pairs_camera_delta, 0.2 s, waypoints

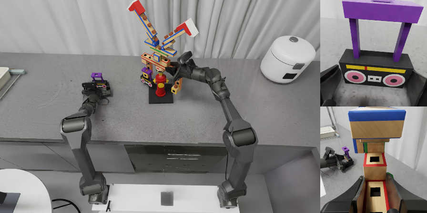R 46 -187 866, -77 -33 55, 61 -65 46, 31. L -360 -124 1102, -3 -61 80, 100 -2 3, 99. Camera 870, 0 -55 -83

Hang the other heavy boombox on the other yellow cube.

R: position x=+0 y=+0 z=+0 grip=-31 | L: position x=+2 y=-6 z=-6 rotation rx=+0.7 ry=-0.1 rz=+0.1 grip=+1
